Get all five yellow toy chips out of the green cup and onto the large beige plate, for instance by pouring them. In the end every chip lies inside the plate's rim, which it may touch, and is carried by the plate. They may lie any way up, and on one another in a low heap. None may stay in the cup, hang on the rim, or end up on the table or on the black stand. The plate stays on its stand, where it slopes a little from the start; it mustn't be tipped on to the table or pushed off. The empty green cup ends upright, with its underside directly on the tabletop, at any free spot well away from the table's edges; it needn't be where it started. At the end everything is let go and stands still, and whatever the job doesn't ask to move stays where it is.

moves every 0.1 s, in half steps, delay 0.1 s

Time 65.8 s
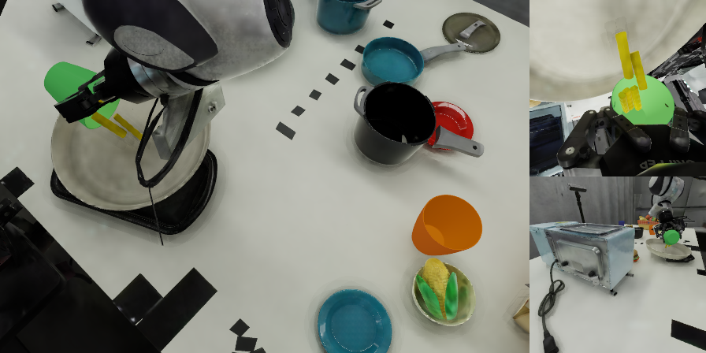C563 R432607334418555517462470413072e405487291

R503488503522494526490
R500486502516494519490
R500486502514496516490
R498488500508496510490
R496488501506496507490
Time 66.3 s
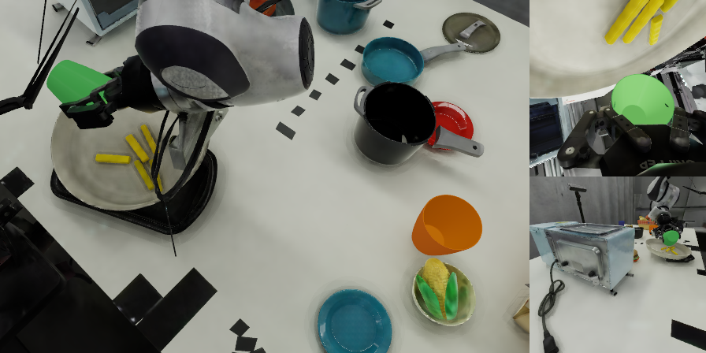C563 R433606334412543520467475409072e412495290

R496490499505498505490
R494492499505498505490
R493494497503498505490
R493494497503498505490
R494496499
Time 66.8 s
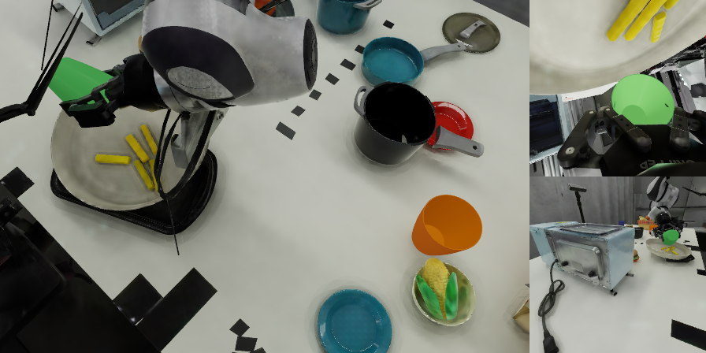C563 R433605334411541520469476408072e413496290

R498498498
hold
hold
hold
hold
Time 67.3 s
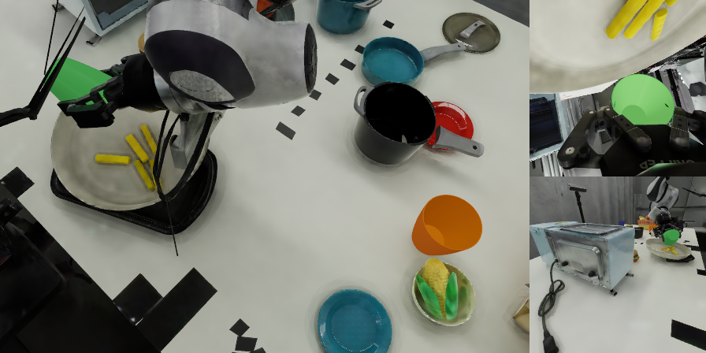C563 R432605334410539520469476408072e412496290

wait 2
R500498500497500497490
R500496500495502495490
R500492500484504481490
R500490498475506469490
R505486497456510448490
R504482491443512434490
R521476481435514424490
R535474474432514418490
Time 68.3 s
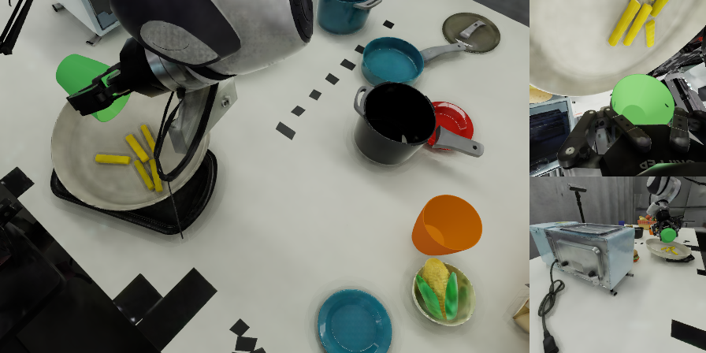C563 R437605336421559516459468414072e405488292

R566476464431516416490
R589480459433518416490
R615486455435518418490
R632492456435518418490
R645500459437518417490
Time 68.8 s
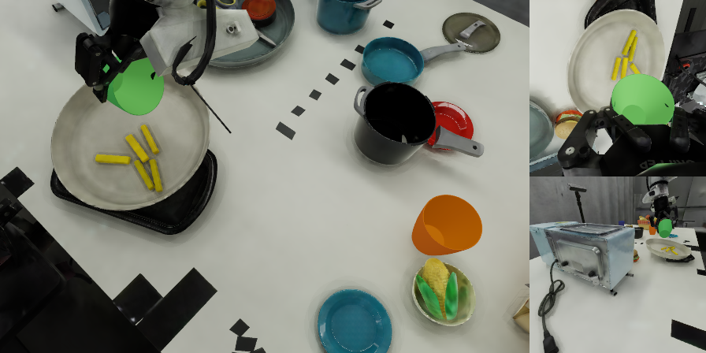C563 R453601330459590488436461434072e390476295

R652504466437518417490
R658510473440518419490
R665518479440516419490
R665534485445514422490
R663546490447512423490
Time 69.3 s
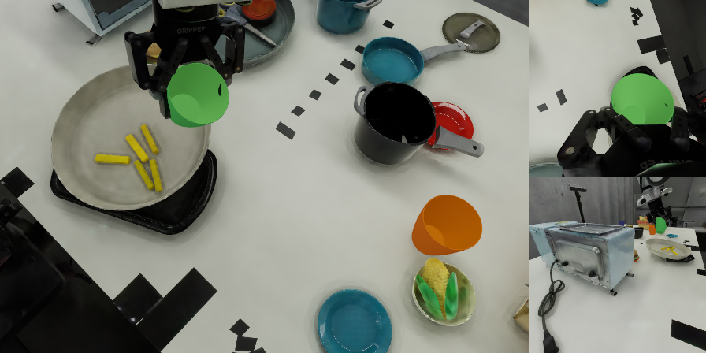C563 R479601321499588452414474455072e390479303

R643558498455510434490
R626562504461508443490
R594566511472504457490
R570564514481502467490
R548560514489500478490
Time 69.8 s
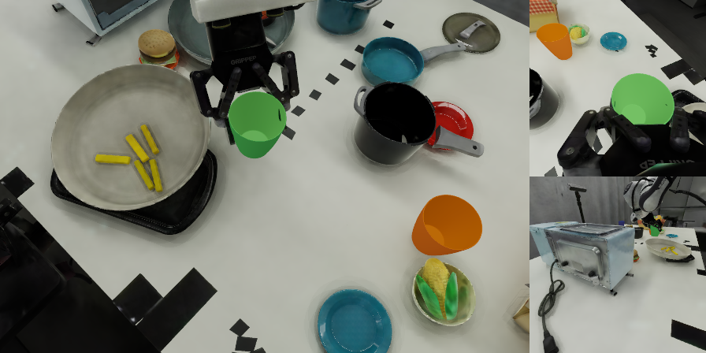C563 R499611317520569430406493466072e399495317

R532556516494498483490
R524550517497496486490
R520546518499496488490
R519540521502494489490
R519536521502494489490
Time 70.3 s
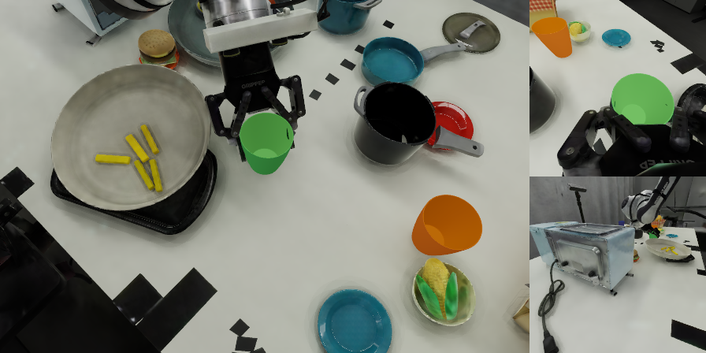C563 R501622316522565427405495468072e402505322

R516524519502494491490
R516516519502494491490
R516508519504494491490
R516504519504494491490
R514504517504494491490
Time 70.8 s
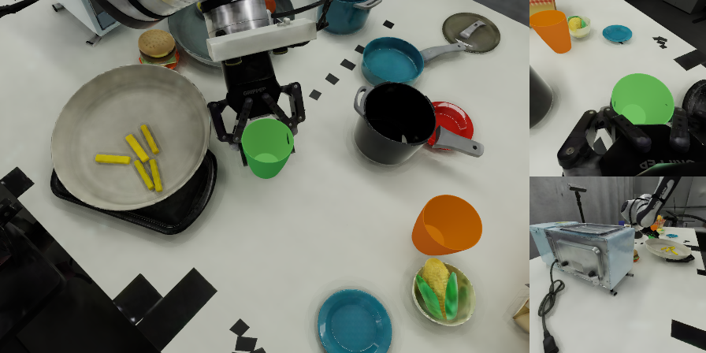C563 R502625317522564426406495468072e403508323

R514504517504494491490
R509504514503496493490
R504504509
R499502506
hold
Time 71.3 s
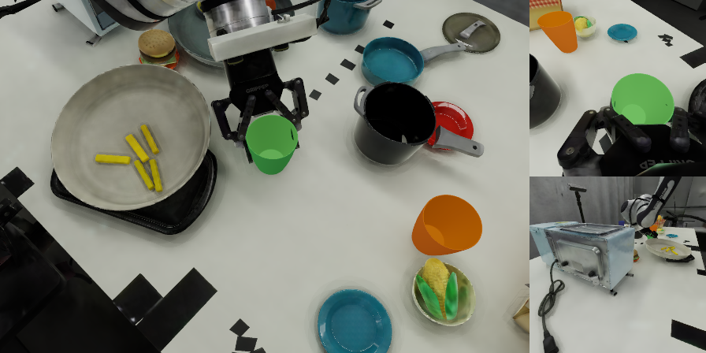C563 R504625319526564428406499466072e403508323

hold
hold
hold
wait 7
R500500498500500500516
R500500500500500500516
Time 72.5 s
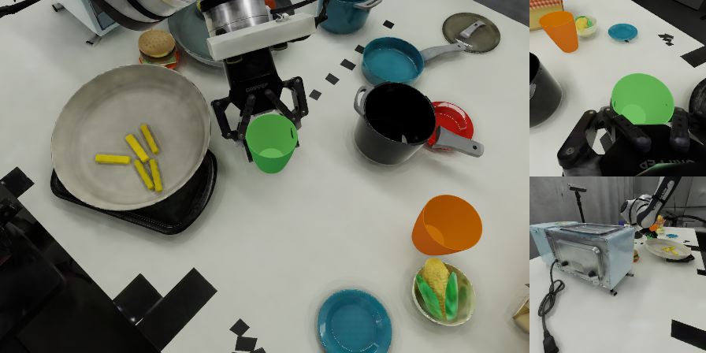C563 R504625319526564428406500465072e403508323

R498498502500500500516
R499498504500500500510
R495488513
R491480524
R484456540
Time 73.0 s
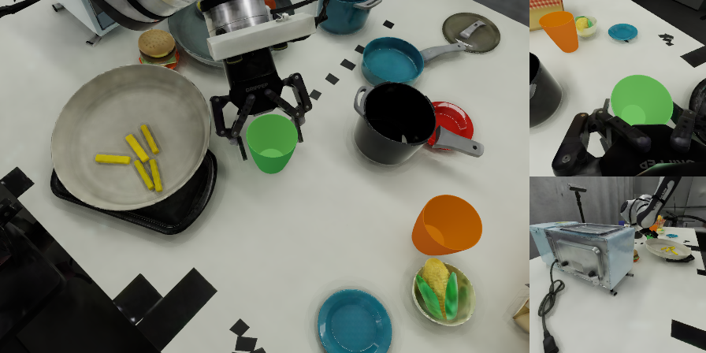C563 R504625319526564428406500465087e403508323

R479432554
R474402561
R469382564
R468384554
R470392541501504506500
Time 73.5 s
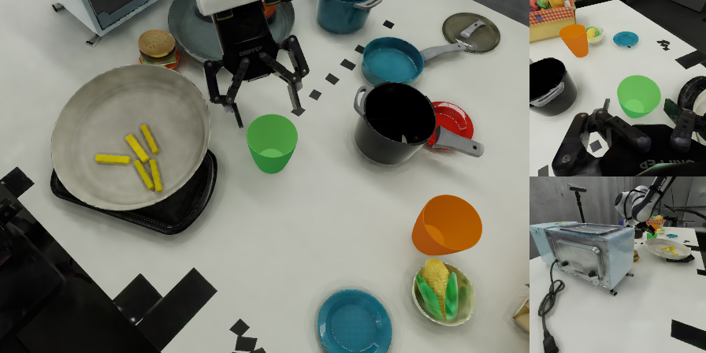C563 R502613328530563428407503464087e399503324

R474424524502504508500
R478452511502504510500
R480478502500504510500
R480492500500502510500
R482496500500502510500
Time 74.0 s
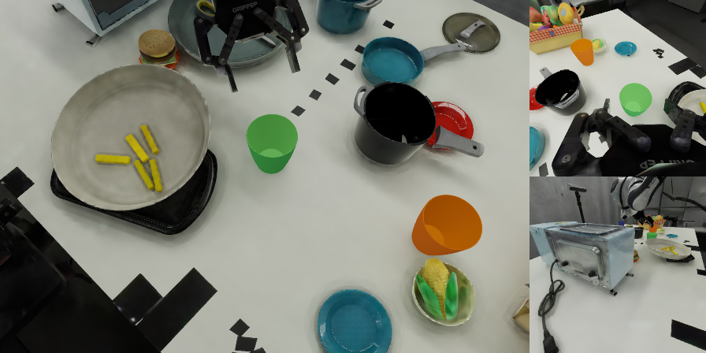C563 R501601332530563428407504465087e395498323

R482496502500502510500
R482496502500502510500
R482496502500502510500
R484496503502502508500
R491494504501502506500
R497494503
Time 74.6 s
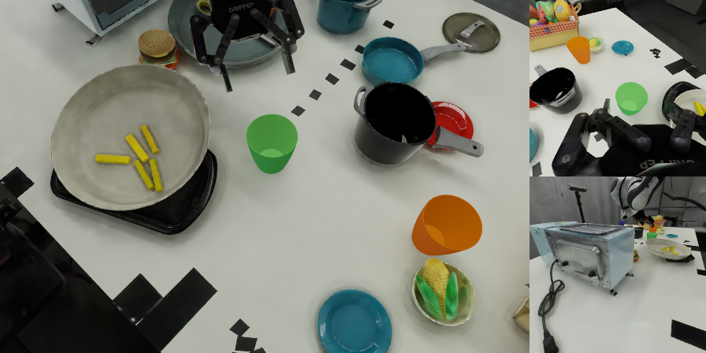C563 R499602332527563428406500465087e395497323

hold
hold
R504502499
hold
hold
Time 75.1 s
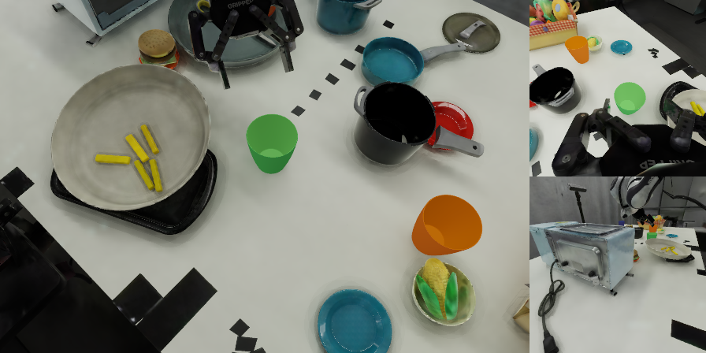C563 R499601332526564428406499466087e395497323

hold
hold
hold
hold
hold
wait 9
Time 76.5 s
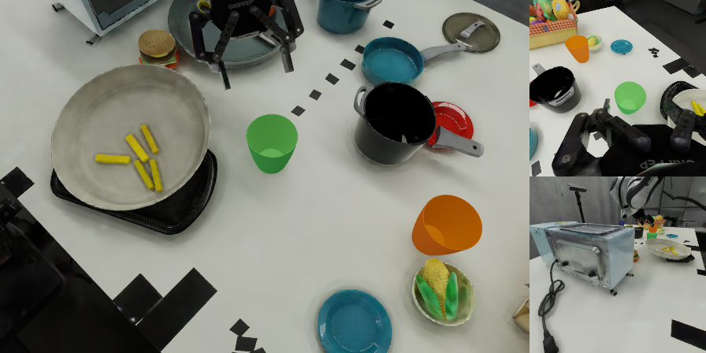C563 R499601333526564428406499466087e395497323

done
